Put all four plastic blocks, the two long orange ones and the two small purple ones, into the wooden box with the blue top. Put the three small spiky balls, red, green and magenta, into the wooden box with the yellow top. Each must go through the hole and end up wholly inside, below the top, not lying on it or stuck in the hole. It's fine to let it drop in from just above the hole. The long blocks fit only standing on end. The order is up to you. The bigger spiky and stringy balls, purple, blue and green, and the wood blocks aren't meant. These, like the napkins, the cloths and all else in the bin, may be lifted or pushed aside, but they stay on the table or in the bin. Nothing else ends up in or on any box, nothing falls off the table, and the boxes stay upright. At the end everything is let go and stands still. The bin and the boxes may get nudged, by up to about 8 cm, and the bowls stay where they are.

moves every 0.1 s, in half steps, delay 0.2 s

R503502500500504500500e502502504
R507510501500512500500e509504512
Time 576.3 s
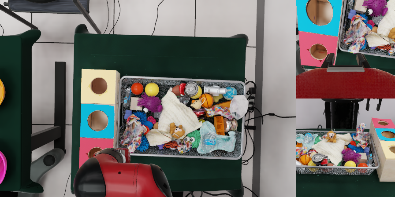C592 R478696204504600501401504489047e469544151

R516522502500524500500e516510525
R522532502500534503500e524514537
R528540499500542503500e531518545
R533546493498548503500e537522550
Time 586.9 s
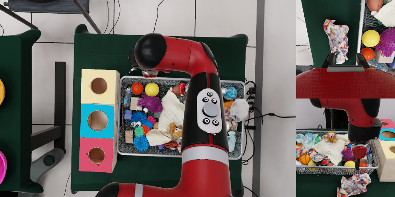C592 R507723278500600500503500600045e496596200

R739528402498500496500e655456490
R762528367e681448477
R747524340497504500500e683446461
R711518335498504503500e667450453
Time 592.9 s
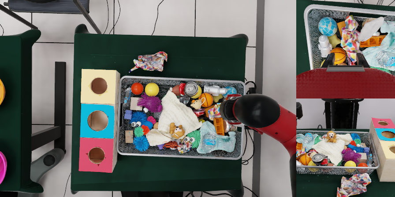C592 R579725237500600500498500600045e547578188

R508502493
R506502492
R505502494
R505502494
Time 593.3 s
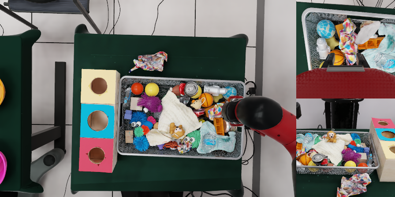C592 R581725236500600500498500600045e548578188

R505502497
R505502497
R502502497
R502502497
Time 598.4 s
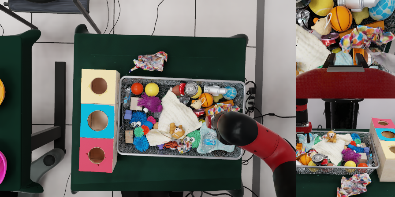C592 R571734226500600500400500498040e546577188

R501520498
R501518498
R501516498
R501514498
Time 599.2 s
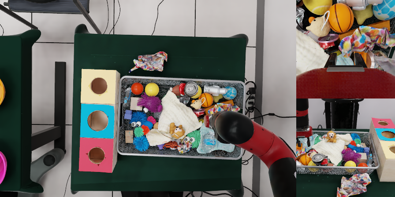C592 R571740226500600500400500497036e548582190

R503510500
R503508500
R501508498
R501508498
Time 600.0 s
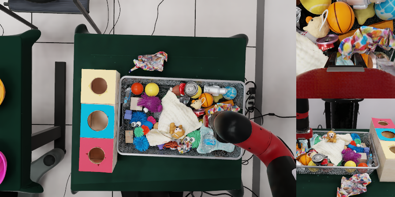C592 R570742226500600500400500497036e548584191

R501508498
R501508498
R501508498
R503506500
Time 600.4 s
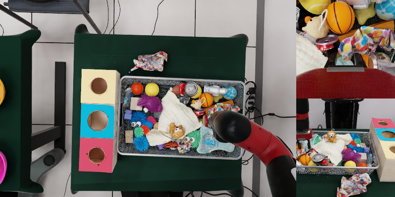C592 R570743226500600500400500497036e549585191

R503506500
R503504500
hold
hold
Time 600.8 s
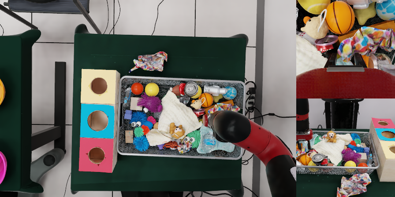C592 R571744226500600500400500497036e549585191

hold
hold
hold
R501500498500500500463
R501500498500500500463
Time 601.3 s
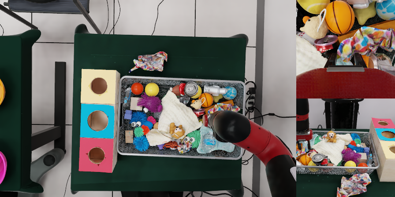C592 R571744226500600500400500497036e549586191

R500500500500500500476
R498500499500500500477
R498500499500500500477
R498500499500500500478
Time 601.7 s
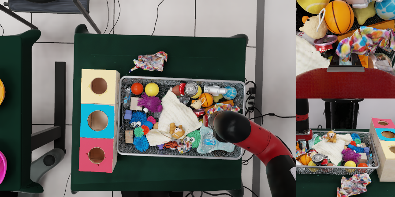C592 R571744226500600500400500497023e549585191

R497464500
R496426499
R493408515
R488408529
R475424549
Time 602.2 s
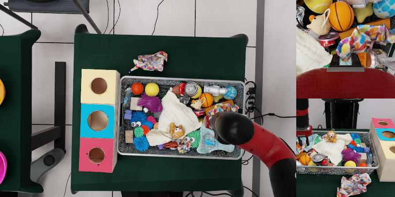C592 R570737225500600499400500498022e547580189

R468434564
R476462550
R490484525
R498496503
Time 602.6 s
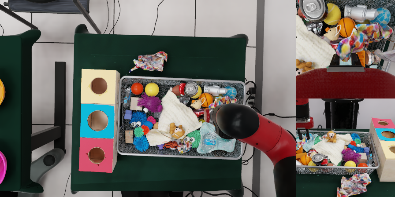C592 R566723233500600499400500498022e539572187

hold
hold
hold
hold
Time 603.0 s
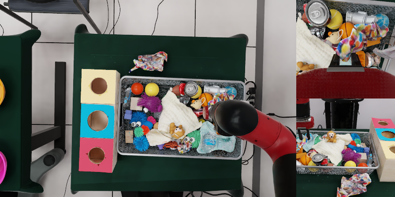C592 R565722235500600500400500498022e537572187

hold
hold
hold
R499500512e499504504
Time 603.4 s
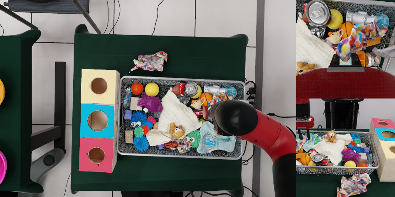C592 R565722235500600500400500497022e537572187

R492502539e489518514
R480506578e475538529
R463508608e459556539
R446508628e447568545
R431508631e437574545
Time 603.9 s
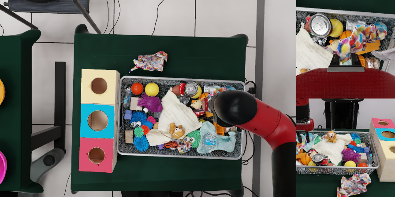C592 R564722245500600499400500499022e534576190

R420506625e434576542
R420506605e439570533
R432504581e450558525
R452506549e466538514
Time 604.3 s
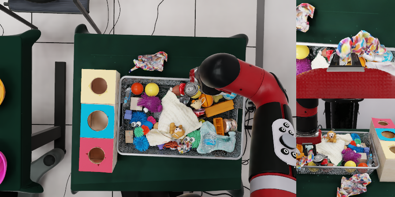C592 R552721268500600499400500499022e523588198

R476506522e484520508
R492506504
R498504499
R500504500
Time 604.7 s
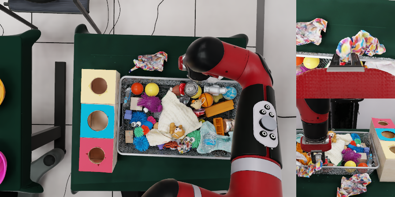C592 R544721277500600500400500497022e517595200

R500504500
hold
hold
hold
R502532501e505522507
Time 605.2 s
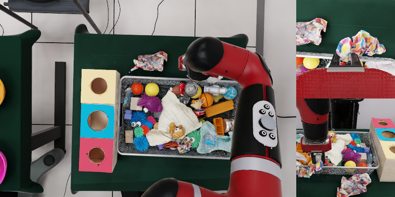C592 R544722277500600500400500497022e517597201

R502600504e511574521
R500660497e515618527
R493650487e511610521
R493582487e505560509
R498522499
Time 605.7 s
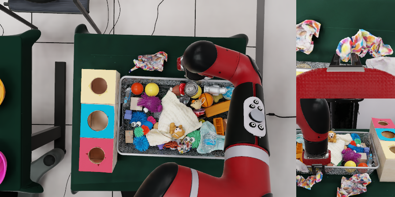C592 R545740278501600500400501497022e519608204

R501498506
R500498503
hold
hold
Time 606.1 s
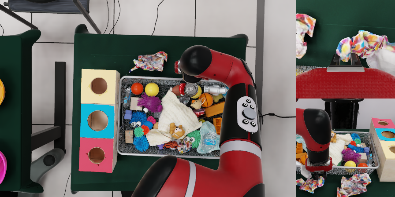C592 R544747277500600499400500497022e519615205

R500498503502500501525
R499498502500500500525
R500500500500500500520
hold
hold
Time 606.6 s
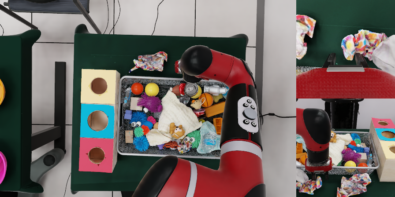C592 R544747277500600500400500498043e519614205

hold
hold
R501452498
R501406498497498500500
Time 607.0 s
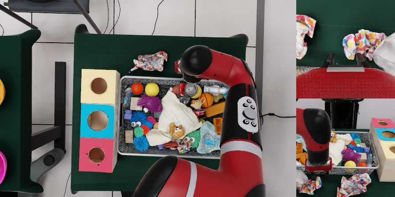C592 R544747277500600500400500498045e519613205

R511376493483498499500
R520376485472496496500
R523382487468494495500
R522386484467496494500
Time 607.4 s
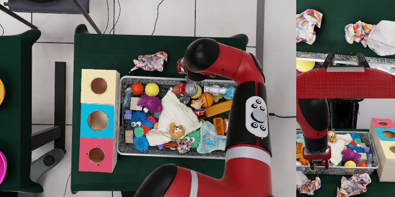C592 R545730273499599490400499497045e518606203

R516434500484498495500
R508484506
R500506497
R500504497
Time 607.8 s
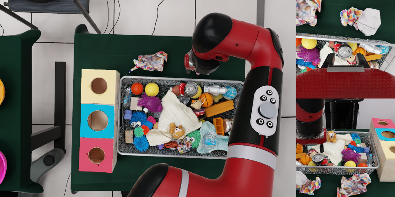C592 R548712271502596473400501494045e515606203

hold
R548542451487498497500e529516502
R641622339461496495500e594542503
R621608358467500497500e586538501
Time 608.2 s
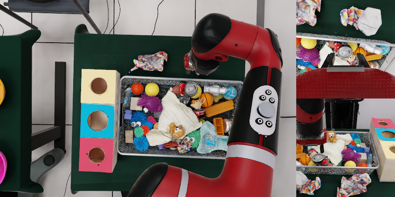C592 R548713271502596473400501494045e515606204

R635624308459502501500e611548495
R611600325464498504500e599542491
R571570373475502503500e570532491
R518522461493504502500
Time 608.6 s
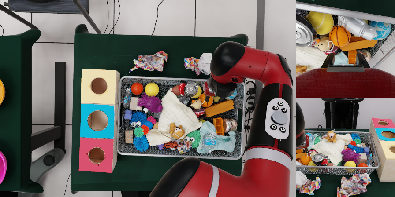C592 R570731246507588453401502489045e529613204

R495500503
R496498505
R498498503
R498498503
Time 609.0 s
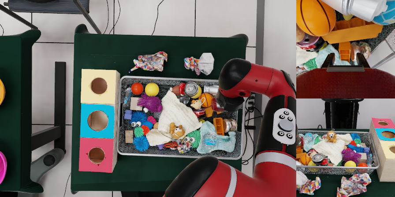C592 R580741228506582443401500490045e538617203

hold
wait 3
R501510493
R500520487
R501524483
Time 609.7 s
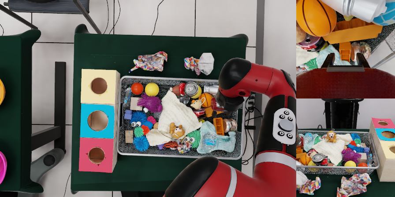C592 R580741229506582443400500490045e538617203

R502524478
R503524480
R502522481
R501518486
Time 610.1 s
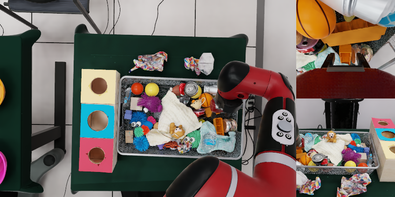C592 R580744227506582443401500490045e538617203

R501516486
R503516487
R501516486
R501516486
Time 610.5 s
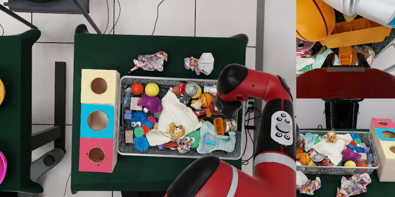C592 R580746225506582443400500490045e539618203

R503514487
R503512487
R501512488
R501512488
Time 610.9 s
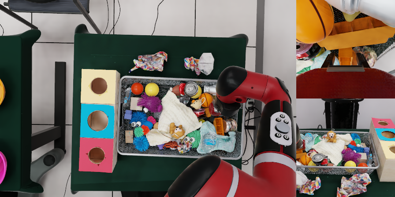C592 R580748224506582443400500490045e540619203

R503510490
R503510490
R502510491
R500510490
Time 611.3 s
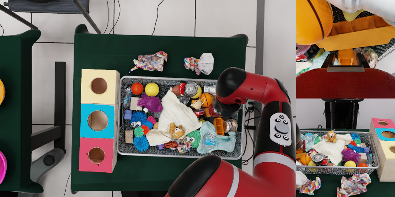C592 R580750223506582443400500490045e540620203

R500510490
R503508490
R503508490
R502508491
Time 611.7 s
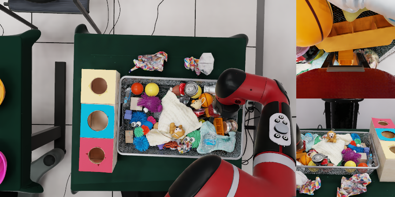C592 R580751222506582443400500490045e540620203

R502508491
R502510491
R503510490
R503510490
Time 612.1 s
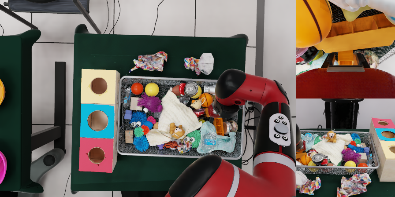C592 R580751222506582443400500490045e540620203

R502508491
R502506491
R501504493
R502504494
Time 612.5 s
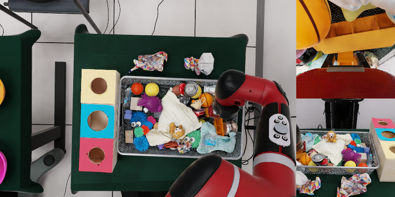C592 R580752221506582443400500490045e541621203

R501504496
R502502497
hold
hold
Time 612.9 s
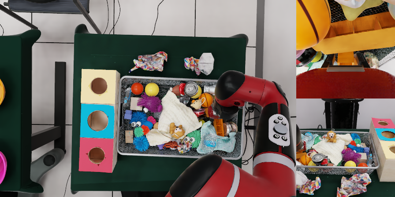C592 R580753220506582443400500490045e541621203

hold
hold
hold
hold
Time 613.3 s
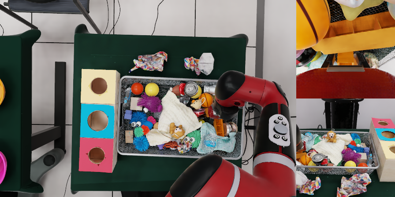C592 R581753220506582443400500490045e541621203

hold
hold
hold
hold
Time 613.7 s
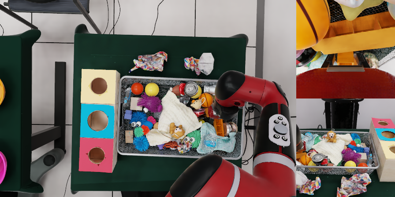C592 R581753220506582443400500490045e541621203

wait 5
R500500500500500500460
R500500500500500500460
R500500500500500500468
R500500500500500500470
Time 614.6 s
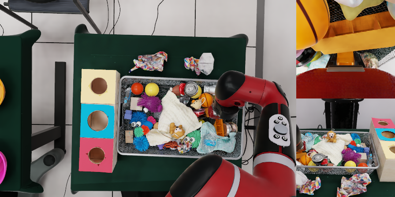C592 R581753220506582443400500490031e541621203

R500500500500500500470
R500500500500500500470
R500486497516500502490
R499472494530500503490
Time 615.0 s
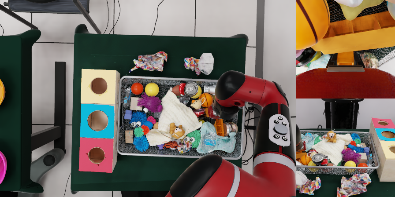C592 R581753220506582443400500490031e541619202

R500456490536500506490
R500450490536502506490
R499446494536502506490
R498442499536502506490
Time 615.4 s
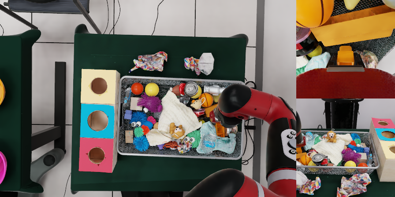C592 R581750220505591458401500489031e545606200

R497426520536502506490
R498414539536502506490
R498402552539504505490
R497398549538502504490
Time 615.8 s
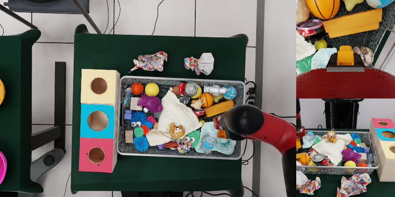C592 R580738222502599487401500489031e554584189

R485392529533502503490
R472388516530502501490
R442400503532502497490
R418414497535502497490
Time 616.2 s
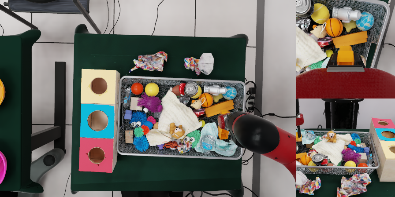C592 R578722230499600509401500490031e559568177

R399424487532500497490
R399424490534500496490
R401422491535498494490
R399426490532498495490
